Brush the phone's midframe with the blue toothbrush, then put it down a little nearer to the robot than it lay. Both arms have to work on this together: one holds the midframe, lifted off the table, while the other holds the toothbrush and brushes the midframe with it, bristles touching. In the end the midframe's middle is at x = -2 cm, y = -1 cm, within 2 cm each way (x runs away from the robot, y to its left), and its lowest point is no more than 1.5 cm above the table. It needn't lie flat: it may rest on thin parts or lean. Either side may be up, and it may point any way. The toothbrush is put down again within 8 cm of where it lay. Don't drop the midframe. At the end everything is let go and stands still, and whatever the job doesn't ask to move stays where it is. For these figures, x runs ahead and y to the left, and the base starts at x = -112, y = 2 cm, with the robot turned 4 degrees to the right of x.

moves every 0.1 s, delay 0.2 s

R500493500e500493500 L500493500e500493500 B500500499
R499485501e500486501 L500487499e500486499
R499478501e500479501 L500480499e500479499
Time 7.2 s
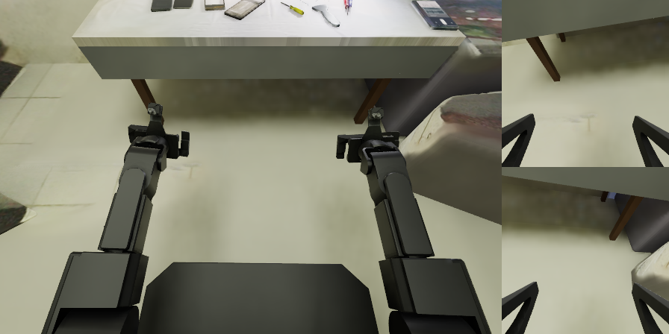C560 R578629346514552584598483495099e579607229 L440628350494549587599517497099e431608232

R499472501e500473501 L500474499e500474499
R499468501e500469501 L501469499e500469499
R499464501e500465501 L500466499e500465499
R499460501e500461501 L500462499e500461499
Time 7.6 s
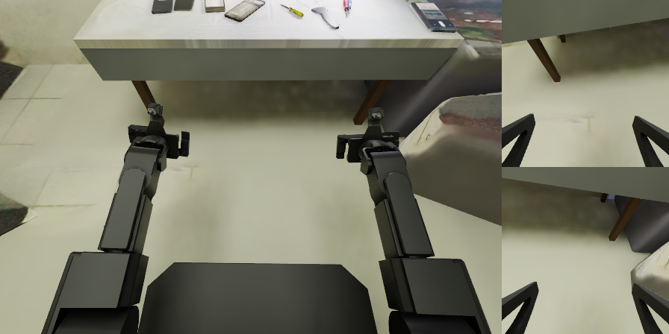C560 R578629346514552584598483495099e579608229 L440628350494550587599517497099e431608232

R499457502e500457500 L500458500e500458499
R500456502e499453500 L500457501e501454499
R500457502e499450500 L501457501e503450499
R499456502e498446500 L501456501e503446499
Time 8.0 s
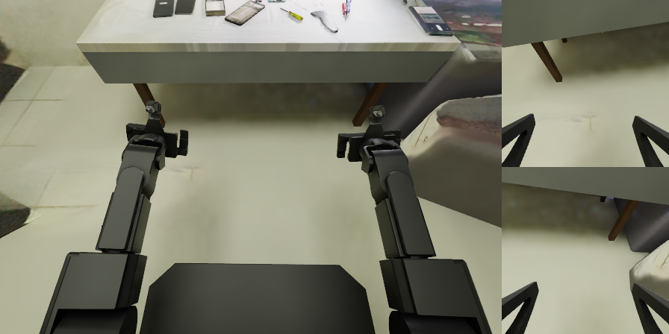C560 R578627346514554583598483494099e580608229 L440625350494551586598517497099e430608232

R499455503e497442500 L502454502e504442499
R499455503e496439500 L502454503e505439499
R499454504e494435499 L502455503e507435498
R499461504e493439499 L501462502e508439497
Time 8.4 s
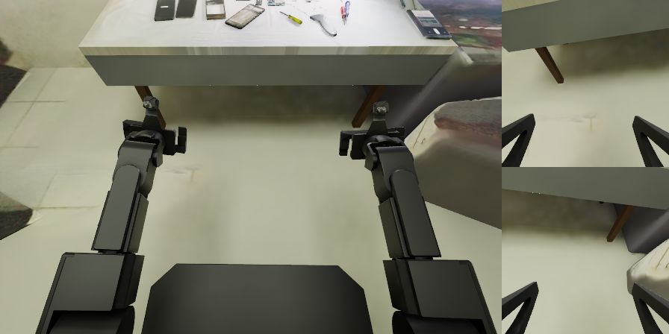C560 R578623345514554583598483494099e581608229 L440621349493551586598517497099e429608232

R499467504e492442499 L501470501e509442496
R499466503e492438498 L501468501e509438496
R499469502e492441498 L500472500e509441496
R499465503e492437498 L501468500e509437496
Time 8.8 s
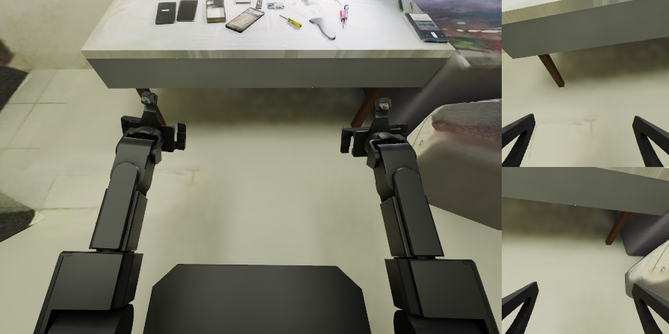C560 R578621346514553584598483494099e581607229 L440620350494550586598517497099e429608233

R499469503e492440498 L500471500e509440496
R499464503e492436498 L501466501e509436496
R499468503e492439498 L501469500e509439496
R499470503e492442498 L501472501e509442496
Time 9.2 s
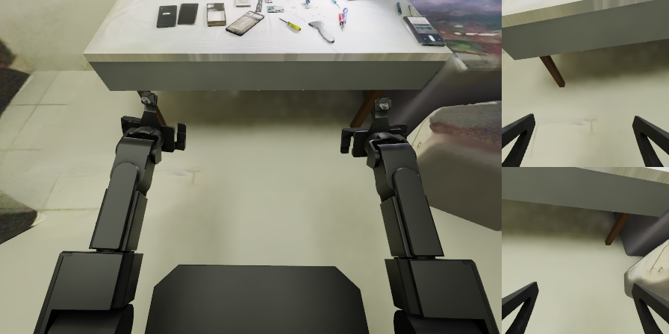C560 R578622346514553583598483494099e581607229 L440620350494550586598517497099e429608233

R499467503e491438498 L501468501e509438496
R500469502e491441498 L500472500e509441496
R500465503e491437498 L501468500e509437496
R500469503e491440498 L501471500e509440496
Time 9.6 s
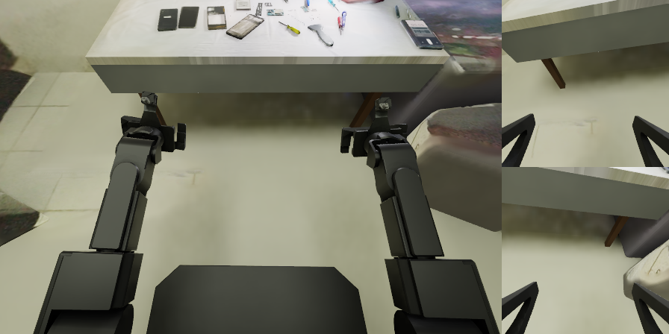C560 R578621346514553584598483494099e581607229 L440620350494550586598517497099e429608233

R500465503e491436498 L501467501e509436496
R500468503e491439498 L501470500e509439496
R500471503e491442498 L501472501e509442496
R500467503e491438498 L501469501e509438496
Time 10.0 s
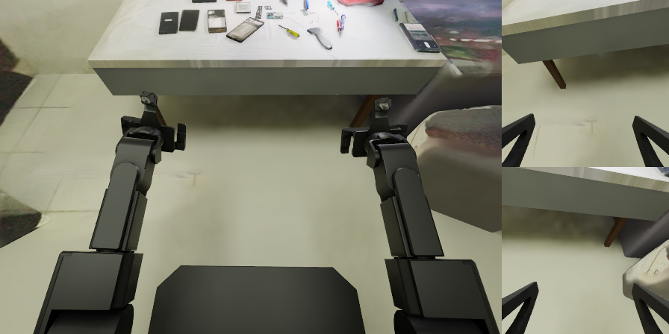C560 R578622346514553583598483494099e581607229 L440620350494550586598517497099e429608233

R500469502e491441498 L501472500e509441496
R500465503e491437498 L501468500e509437496
R500469503e491440498 L501471500e509440496
R500465503e491436498 L501467501e509436496
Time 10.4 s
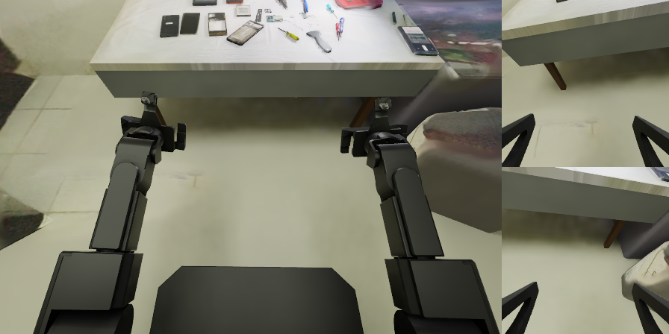C560 R578621346514553584598483494099e581607229 L440620350494550586598517497099e429608233

R500468503e491439498 L501470500e509439496
R500471503e491442498 L501472501e509442496
R500467503e491438498 L501468501e509438496
R500469502e491441498 L501472500e509441496
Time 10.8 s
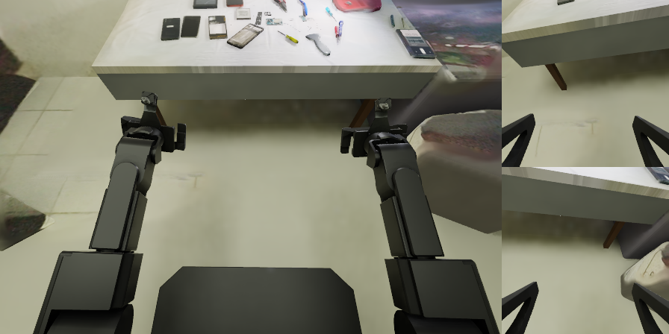C560 R578621346514553584598483494099e581607229 L440619350494550587598517497099e429607233

R500465503e491437498 L501468500e509437496
R500469503e491440498 L501471500e509440496
R500465503e491436498 L501467501e509436496
R500468503e491439498 L501470500e509439496
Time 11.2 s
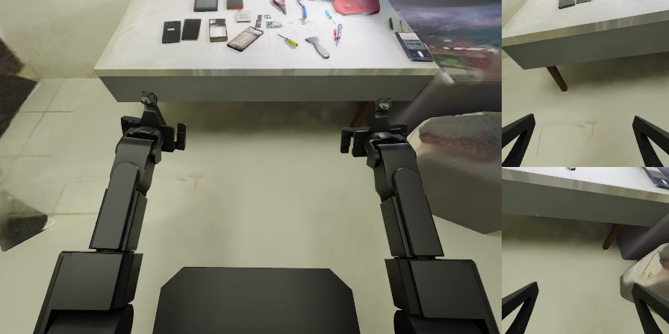C560 R578621346514553583598483494099e581607229 L440620350494550586598517497099e429607233

R500471503e491442498 L501472501e509442496
R500467503e491438498 L501469501e509438496
R500469502e491441498 L501472500e510441496
R500465503e491437498 L501468500e510437496
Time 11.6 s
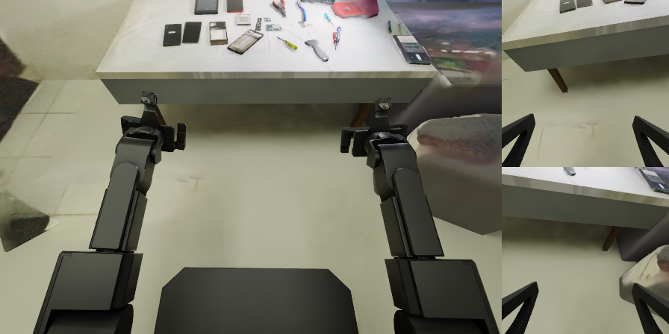C560 R578621346514553584598483494099e581607229 L440619350494550587598517497099e428607233

R500469503e491440498 L500471500e509440496
R500465503e491436498 L501467501e509436496
R500468503e491439498 L501470500e510440496
R500471503e491442498 L501472501e510443496
